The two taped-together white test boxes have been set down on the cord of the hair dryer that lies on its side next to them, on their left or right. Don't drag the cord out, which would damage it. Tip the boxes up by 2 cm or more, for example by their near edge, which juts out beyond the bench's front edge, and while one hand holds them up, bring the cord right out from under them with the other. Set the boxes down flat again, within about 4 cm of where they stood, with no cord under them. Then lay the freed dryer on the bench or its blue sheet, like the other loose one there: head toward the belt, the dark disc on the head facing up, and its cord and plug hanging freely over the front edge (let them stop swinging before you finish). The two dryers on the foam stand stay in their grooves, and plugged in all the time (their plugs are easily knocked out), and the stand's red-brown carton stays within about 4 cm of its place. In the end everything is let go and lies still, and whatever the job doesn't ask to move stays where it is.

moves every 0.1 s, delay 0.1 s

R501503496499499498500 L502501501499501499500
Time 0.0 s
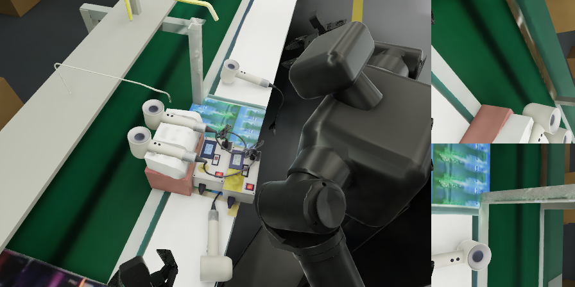C555 R560700494423559523528498596095e623692404 L448700303459558570587502550095e557669247

R502506492499499497500 L503503502
R504514481498497493490 L508506504498503496500
R505521472497496490490e536488494 L511510506496505494500e491488487
R506529461495495487480e544483491 L515513508494507493493e487485484
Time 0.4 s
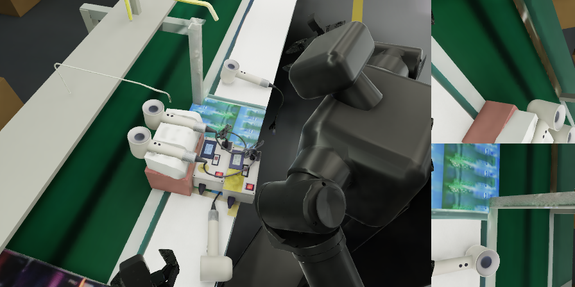C555 R561704490426564521525498597092e627691402 L450702304463561570588499548095e556667245

R511536452495493484483 L519517509493508491493
R507539448495493486477 L521518511493509490491
R506540447495495488483 L521519511493509490494
R503540446496496491477e523487471 L521520511493509490493
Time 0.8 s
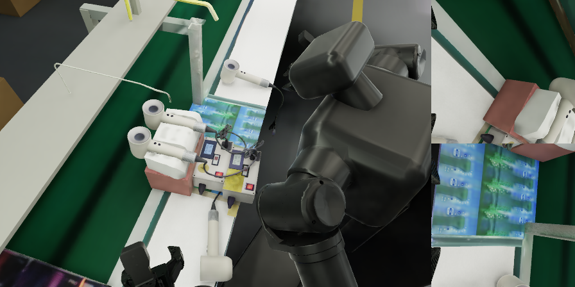C555 R564717472439578511518500598068e640685396 L457709308479571567592492538087e549662239

R502540445496496494484e522485467 L522521511493510490495
R502541444496497496477 L522522511493510490493
R500541444497498498483 L521523510493509489495
R497541444498500502476 L521523510493509489493
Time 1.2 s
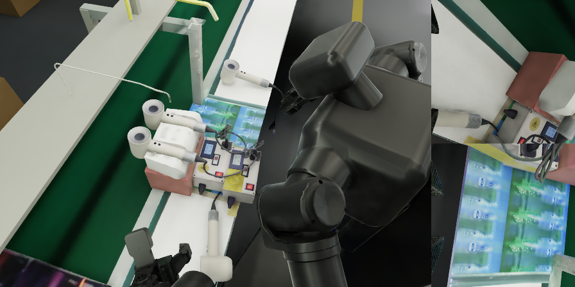C555 R564733452444583507514501599044e647680382 L465717312498579561594482527080e538658236

R496541445498501505483e513473452 L520523511493509490495
R497543444498502507476e519467461 L520524511493509490494
R499543445500502508483 L520524510493509490495
R496544443500503511477 L519525510493509490493
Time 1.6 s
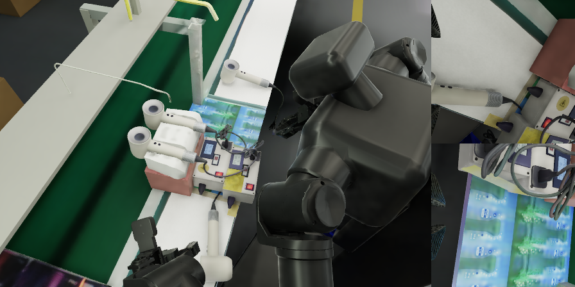C555 R560747433436576509515500599019e651671364 L474727316518584551594470518073e524656235

R494544444501504514484e511480489 L519526510493509490495
R494544446502504516492 L518525510493508491494
R492544448502504518500 L517525510494508491500
R491537458502505517500e487523515 L514521509495507492495
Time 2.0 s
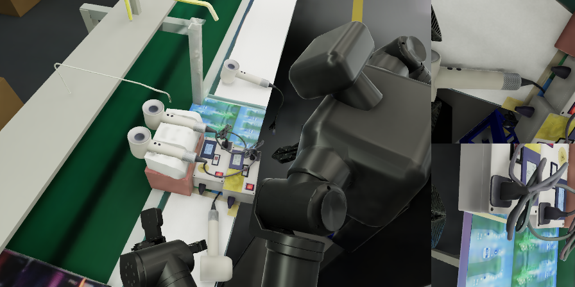C555 R555762413421558517520499598000e653666359 L482737320535585540590458510067e510655239

R489530468502505515500e483530523 L510518507495506494500
R491520479502501510500 L506511505497504497500
R493514487501500506500 L503507504499502498500
R495505497 L500503502
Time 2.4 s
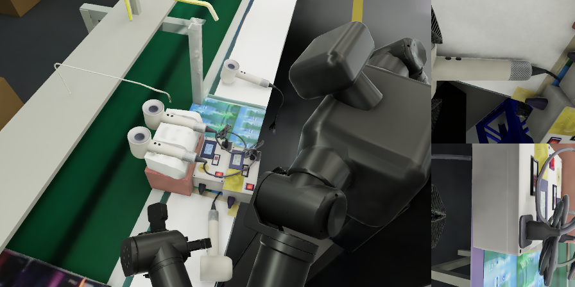C555 R552772401412542523526500597000e647675364 L487744322545583533587451506063e501656244

R497503499e502503509
R498499501e505500508
hold
hold
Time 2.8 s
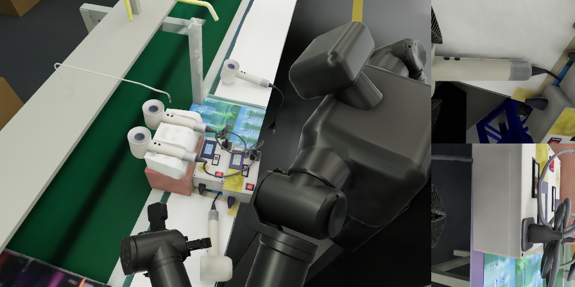C555 R551773401412540524526500597000e646677367 L487744323545583533587450506063e500657244

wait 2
R497503500 L501503502
R493505501 L503507503
R485507502 L506514508500501500500
R478509503e494511519 L509520511
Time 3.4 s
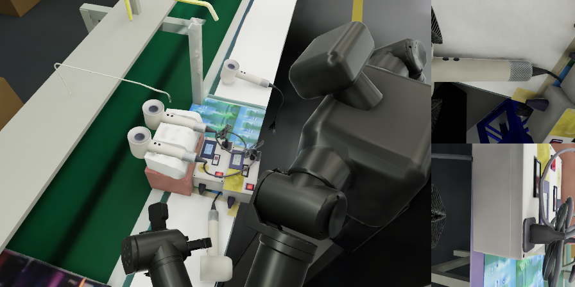C555 R550774401412540524526500597000e645678368 L488746323545583532587451506063e500658245

R474507505e495511524 L512523514500501499500
R474505504 L513524514
R477502505 L512522513500501499495
R480501505 L512521511500501499495
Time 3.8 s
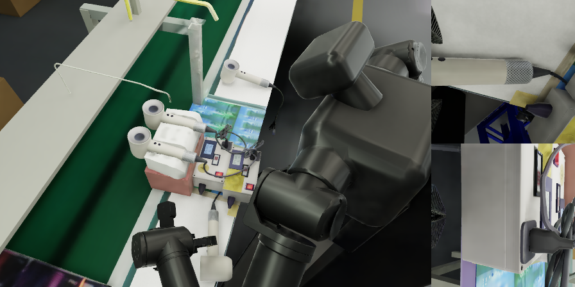C555 R541777403412541524526500597000e642682374 L492755328546583531586450505062e501664249

R484499504e500504518 L510518509501500500495
R486498504e503504523 L510516508
R491499501 L509513505
R494499500 L508511505
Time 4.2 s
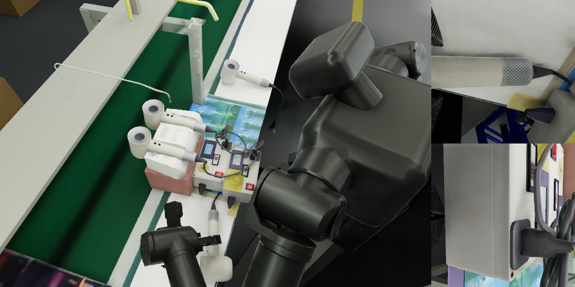C555 R535777405412540524526500596000e641684379 L496762331547583531586450504057e503669252

R497500500 L504507504
Re504500516 L502505503
Re504500516 L500502501
hold
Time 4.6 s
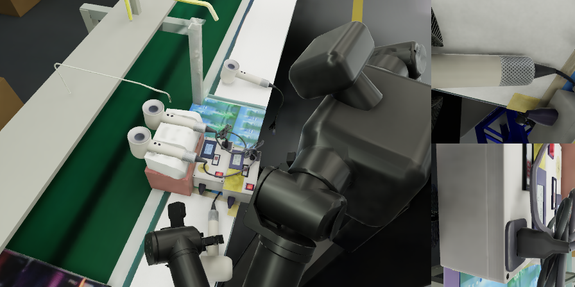C555 R534777405412540524527500596000e640685382 L497765332547583531586449504057e504671253

hold
hold
hold
hold
R501499500 L501500501500500500460
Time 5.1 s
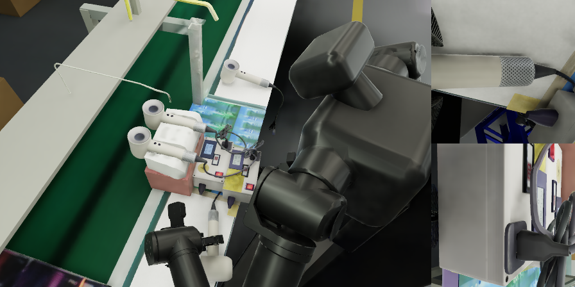C555 R534777405411540524526500597000e641685384 L497765332547583531586450504057e504671254

R500497500 L501500501500500500460
R500494500 L501500500500500500460
R500492499e509495510 L500500500500500500461
R501489500e512494512 L500500500500500500461
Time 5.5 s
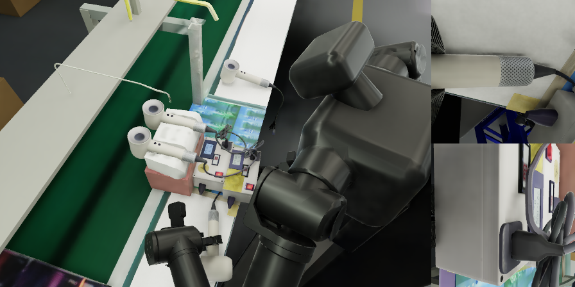C555 R534776405412540524526500597000e642684384 L497765332547583531586450504039e504671254

R499486498 L500500500500500500461
R497481499
R496479500
R495476500
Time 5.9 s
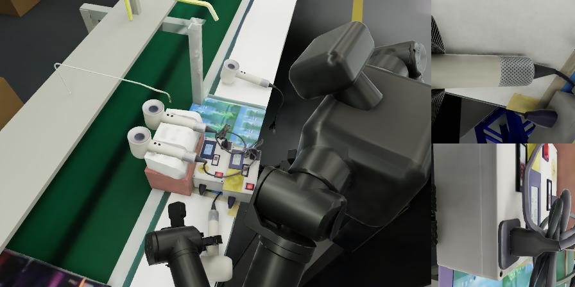C555 R535773405413543524526499597000e646681387 L497765332547583531586450504039e504671254

R494475500
R492474499500500503500
R491474500500500503500
R490475500500500504500
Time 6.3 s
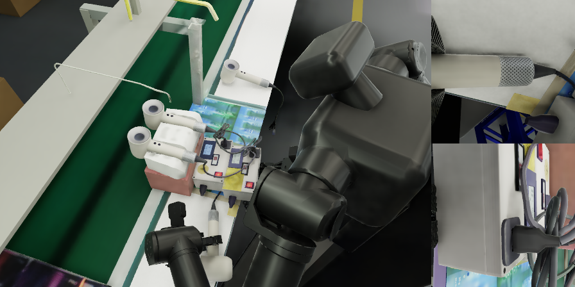C555 R536769405414545524526499597000e650678388 L497765332547583531586450504039e504671254

R490478501500500505500
R490482501500500505500
R489484501501500504500
R489484502501500504500
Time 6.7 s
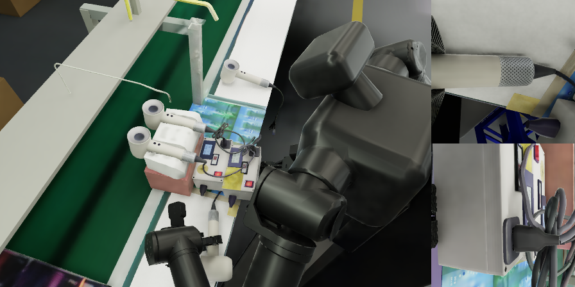C555 R536767405414545523526499597000e652677388 L497765332547583531586450504039e504671254

R489484502500500505500
R489485501500500505500
R489485502501500505500
R489485502501500505500
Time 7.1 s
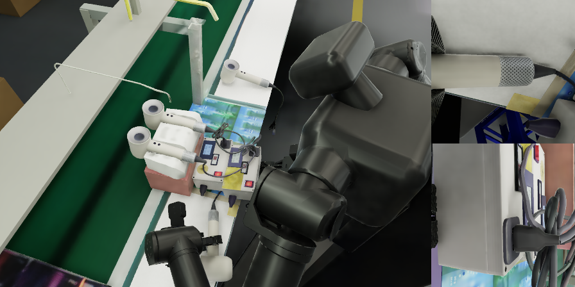C555 R536767405414545523526499597000e652677388 L497765332547583531586450504039e504671254

R489485502500500504500
R490486502500501504500
R490486502501500504500
R490487502501500504500
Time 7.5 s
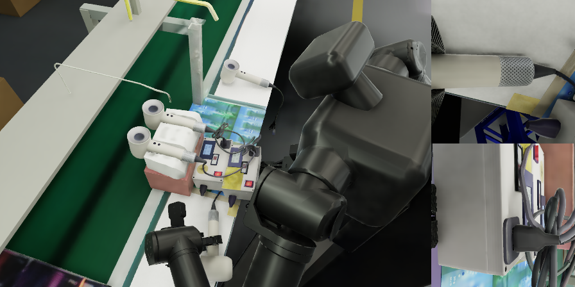C555 R536766405414545523526499597000e652677388 L497765332547583531586450504039e504671254

R490487502500500504500
R490487502500500504500
R490487502501500504500 L499499497
R490486502501500504500 L499497495499500500490
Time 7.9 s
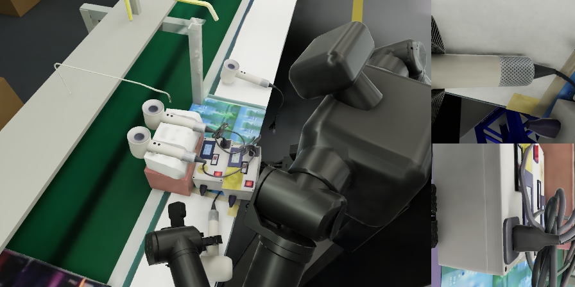C555 R536766405414545523526499597000e652677388 L497765332547583532586450504039e503671253

R490487502500500504500 L497493487497504501490
R490487502500501504500 L495489482496508503490
R490487502501500504500 L495488481497514507490
R490487502501500504500 L498488483498519511490
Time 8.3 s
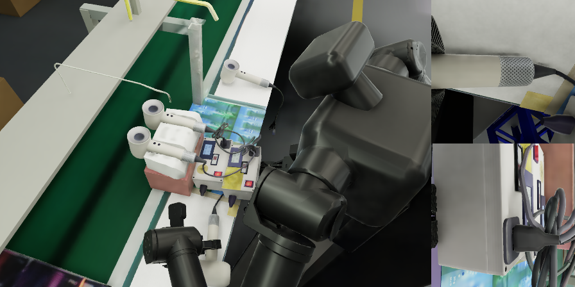C555 R536766405414545523526499597000e652677388 L496763326546586524588453499039e501667251

R490487502500500504500 L501490488499521512490
R490487502500500504500 L504492492500521512490
R490487502501500504500 L504494495501520512490
R490487502501500504500 L504494497503520512490
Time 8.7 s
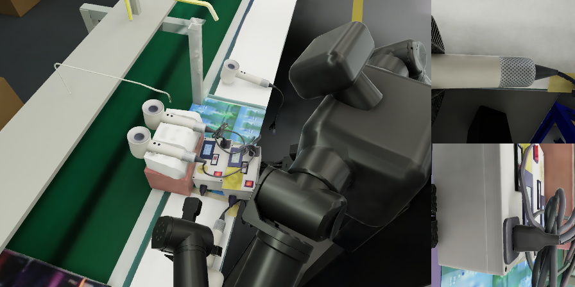C555 R536766405414545523526499597000e652677388 L496759321535593511592469474039e496658248

R490487502501500504500 L504496499504520511490
R490487502500501504500 L506498498505521510490
R490487502500501504500 L506499498506520510490
R490487502500500504500 L504500498506520510490
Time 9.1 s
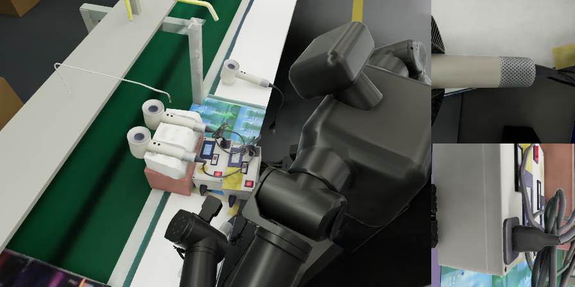C555 R536766405414545523526499597000e652677388 L495758321520597510584488447039e493651246

R490487502501500504500 L502500498507520509490
R490487502501500504500 L501500498508520508490
R490487502500500504500 L498500497508520508490
R490487502500500504500 L497501497508520507490
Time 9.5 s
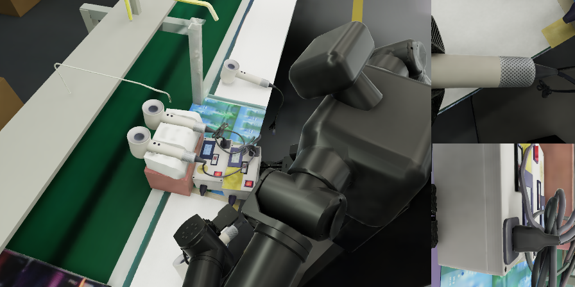C555 R536766405414545523526499597000e652677388 L495758322510598518565507425039e490642244

R490487502501500504500 L494501497509520507490
R490487502501500504500 L493500498510520507490
R490487502501500504500 L492501497510519506490
R490487502500500504500 L491501497510519505490
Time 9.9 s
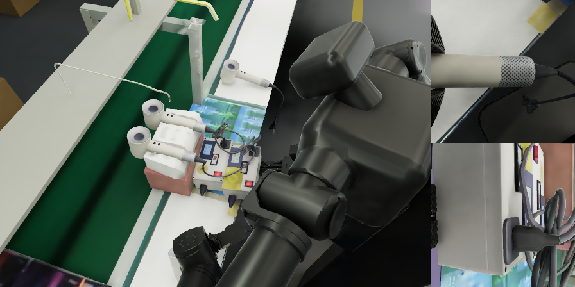C555 R536766405414545523526499597000e652677388 L492758323506595531539526412039e487633244

R490487502500500504500 L488501497511519504490
R490487502501500504500 L487500499511519504490
R490487502501500504500 L484500500511519504490
R490487502501501504500 L484499502513519503490
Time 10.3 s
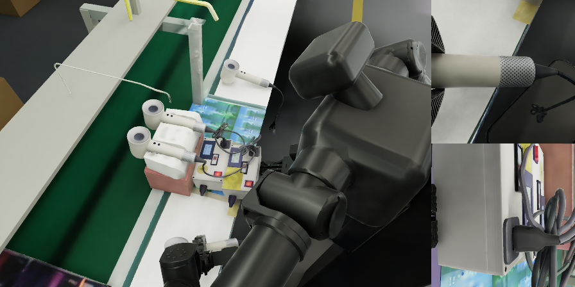C555 R536766405414545523526499597000e652677388 L489758323512589544511542410039e486630245

R490487502500501504500 L481499503513518502490
R490487502500500504500 L480499503513517502490
R490487502500500504500 L478498506514517501490
R490487502500500504500 L477497507514518500490
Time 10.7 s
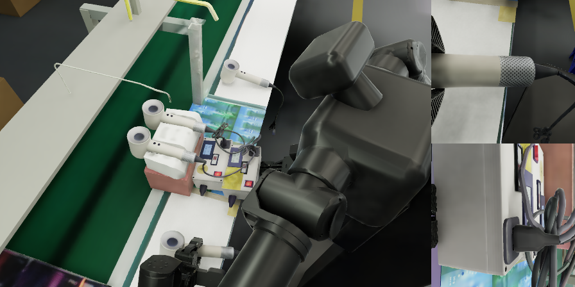C555 R536766405414545524526499597000e652677388 L485758323525580554485559420039e487638245

R490487502501500504500 L475496509513516500490
R490487502501500504500 L475494511512514499490
R490487502500500504500 L480494511511511499490
R490487502500500504500 L483495511509508499490
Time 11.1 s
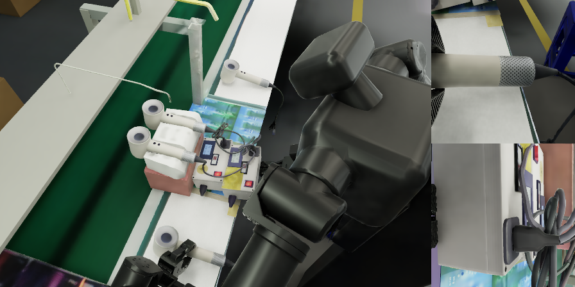C555 R536766405414545523526499597000e652677388 L478758323541570558468571437039e488652251

R490487502501500504500 L489496507506506499490
R490487502501500504500 L493496506504503499490
R490487502501500504500 L496496504
R490487502500500504500 L498497502
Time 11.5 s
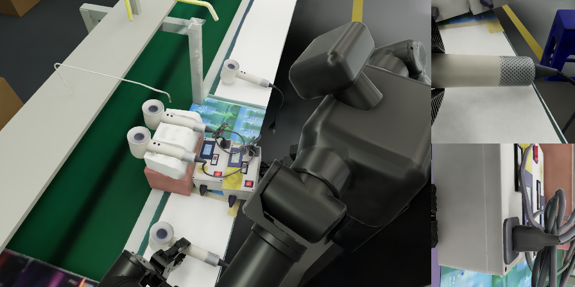C555 R536766405414545523526499597000e652677388 L475758325546566560464575445039e486656255

R490487502500500504500 L499498502
R490487502501500504500 L499498502
R490487502501500504500 L500497502
R490487502501500504500 L500498502
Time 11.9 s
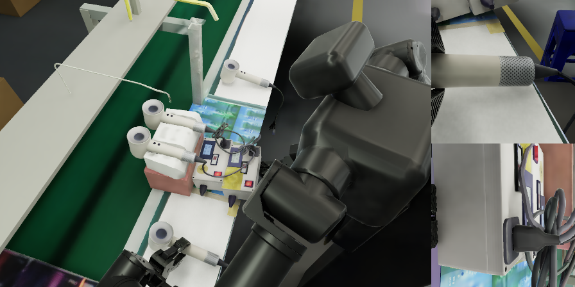C555 R536766405414545523526499597000e652677388 L475758325546565560464576445039e486656256

R490487502500500504500
R490487502500500504500
R490487502501500504500
R490487502501500504500
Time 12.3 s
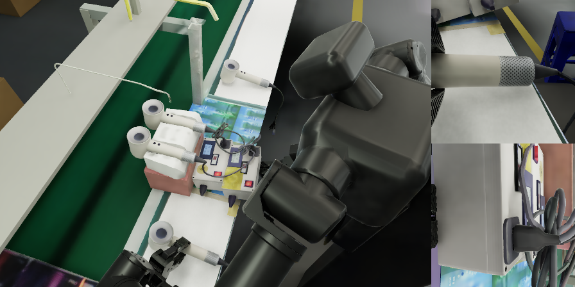C555 R536766405414545523526499597000e652677388 L475757325546565560465576445039e486656256

R491487502500500504500
R491488502500500504500
R490488502501500504500
R490487502501500504500
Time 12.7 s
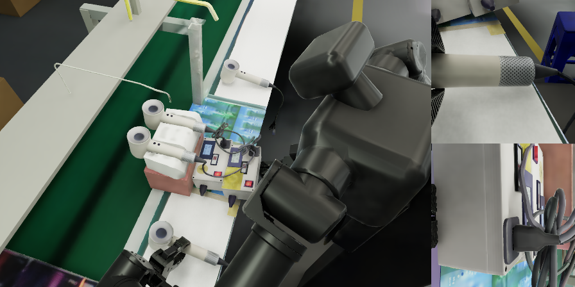C555 R536766405414545523526499597000e652677388 L475757326546565560465576445039e486656256

R491488502500501504500
R491488502500501504500
R490488502500500504500
R490488502501500504500
R491487502501500504500
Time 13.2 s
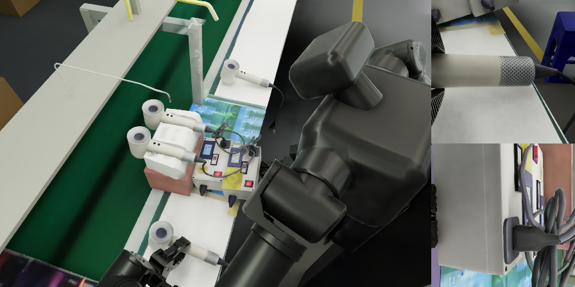C555 R536766405414544523526500597000e652677388 L475757326546565560465576445039e486656256

R491490502501500504500
R491493502500501504500
R491500502500501503500
R492505502500500503500
